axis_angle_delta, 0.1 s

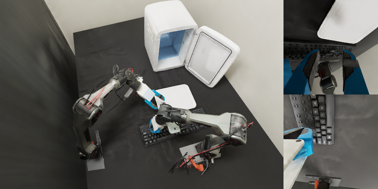R 124 -28 60, 4 6 -100, -97 -23 -5, 0. L 263 -78 111, -20 -61 -77, 69 -64 33, 49. Camera -135 26 955, 48 0 -88, -2 -100 -2

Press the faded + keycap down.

right position: -0.7 1.2 -1.1; rotation: -0.64 0.57 0.51 3.0
left gripper: 5.0
